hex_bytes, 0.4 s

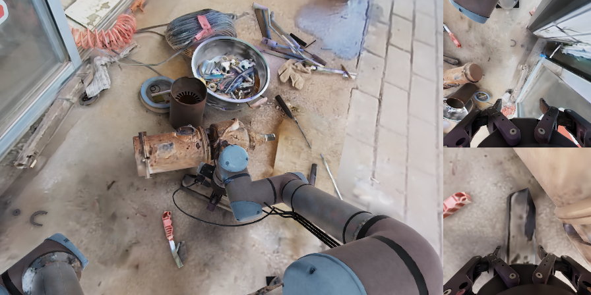R 151 990 339, 0 100 -1, 39 1 92, 87. L -447 585 349, -2 88 47, -100 -1 -1, 88. Camera 999, 15 87 47, 99 -17 0

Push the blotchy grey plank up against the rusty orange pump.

78E7975FB7E08399F122C800800800800800800000
